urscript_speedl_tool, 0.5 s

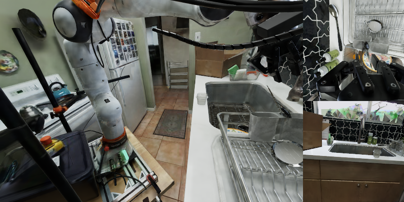R 368 130 339, 43 90 -10, -87 44 21, 36. Camera 410, -5 44 90, 99 13 0

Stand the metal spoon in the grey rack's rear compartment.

speedl(in_tool([-0.001, 0.000, 0.000, 0.00, 0.00, 0.00]), a=5)
rq_move(155)
